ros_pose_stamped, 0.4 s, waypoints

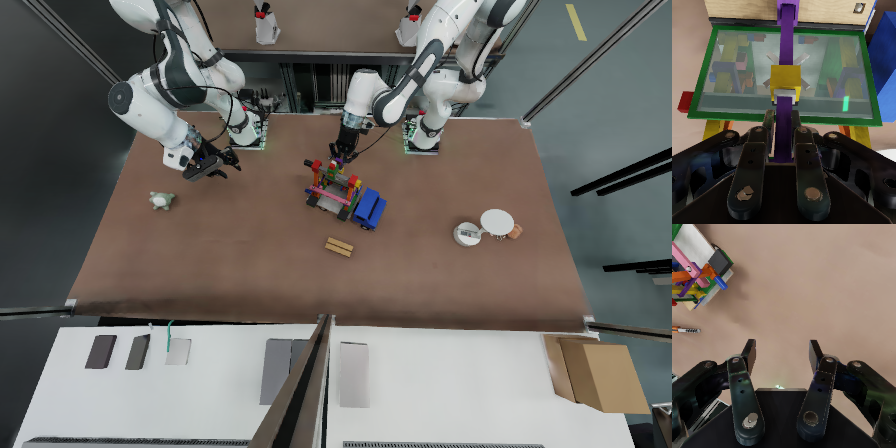R 451 -372 363, -8 22 -97, 41 -88 -24, 55. L 343 33 252, 45 -22 -86, 39 92 -4, 14. Camera 877 25 1053, -31 0 -95, -2 100 0
right_pose: {position: {x: 0.4512, y: -0.3722, z: 0.3626}, orientation: {x: -0.969, y: -0.214, z: 0.016, w: 0.119}}
right_gripper: {position: 0.0554}
left_pose: {position: {x: 0.3432, y: 0.0334, z: 0.2518}, orientation: {x: 0.187, y: 0.947, z: -0.069, w: 0.253}}
left_gripper: {position: 0.0139}

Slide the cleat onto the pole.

right_pose: {position: {x: 0.4512, y: -0.3724, z: 0.3625}, orientation: {x: -0.969, y: -0.214, z: 0.016, w: 0.119}}
right_gripper: {position: 0.0550}
left_pose: {position: {x: 0.3462, y: 0.0291, z: 0.2510}, orientation: {x: 0.194, y: 0.950, z: -0.061, w: 0.237}}
left_gripper: {position: 0.0000}
